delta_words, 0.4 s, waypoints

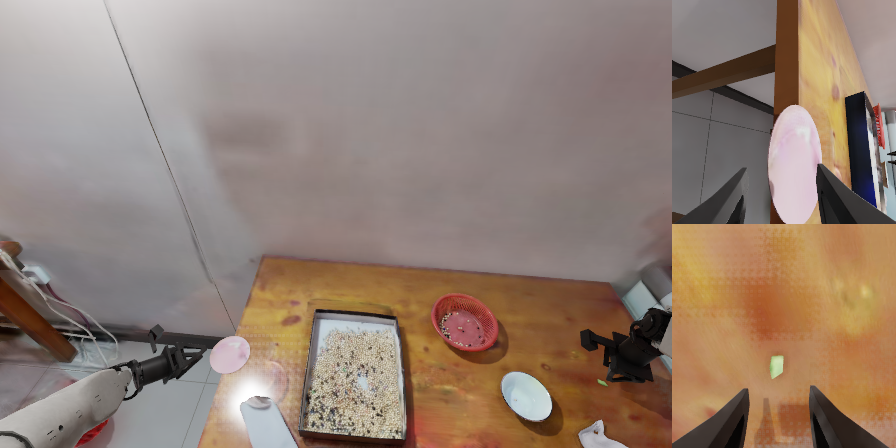R 698 832 372, -1 100 1, 42 -1 91, 37. L -362 865 432, 71 40 58, 51 -86 -3, 41. Base. Camera 888, 1 67 74, 100 -1 0

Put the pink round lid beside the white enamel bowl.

R right 2 down 11 ccw 1 open 1 L right 1 down 14 away 1 tipaway 1 ccw 1 tipright 1 open 2 B500500500
